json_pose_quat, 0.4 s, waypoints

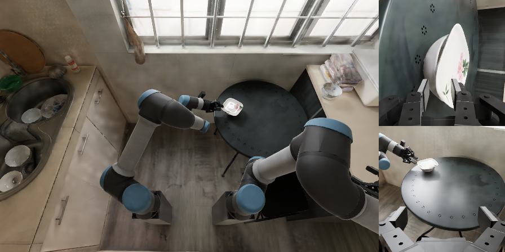R 84 -670 1085, 79 39 -47, 44 -90 0, 85. L 631 -187 769, 15 -88 -45, 7 -44 89, 27. Camera -132 14 1828, 50 1 -87, 1 -100 0
{"right": {"position": [0.084, -0.670, 1.085], "rotation": [0.117, -0.836, -0.192, -0.501], "gripper": 0.085}, "left": {"position": [0.631, -0.187, 0.769], "rotation": [0.523, 0.849, 0.067, 0.044], "gripper": 0.027}}

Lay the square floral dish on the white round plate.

{"left": {"position": [0.635, -0.201, 0.760], "rotation": [0.521, 0.850, 0.067, 0.044], "gripper": 0.028}}
